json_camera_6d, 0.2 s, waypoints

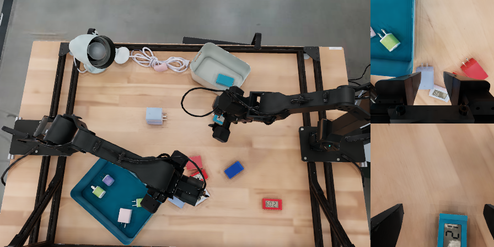R 104 -28 980, -52 4 85, 35 -90 26, 73. L -58 184 885, 1 28 96, 54 -81 23, 38. Camera 999, -1 -28 -96
{"right": {"position": [0.104, -0.028, 0.980], "rotation": [-0.776, -0.436, -0.456, 0.354, -0.899, 0.258], "gripper": 0.073}, "left": {"position": [-0.058, 0.184, 0.885], "rotation": [-0.843, -0.514, 0.159, 0.538, -0.811, 0.230], "gripper": 0.038}}

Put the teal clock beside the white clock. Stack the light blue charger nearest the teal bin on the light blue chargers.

{"right": {"position": [0.118, -0.026, 0.982], "rotation": [-0.763, -0.451, -0.464, 0.375, -0.892, 0.251], "gripper": 0.073}, "left": {"position": [-0.044, 0.185, 0.891], "rotation": [-0.848, -0.505, 0.157, 0.529, -0.816, 0.232], "gripper": 0.038}}
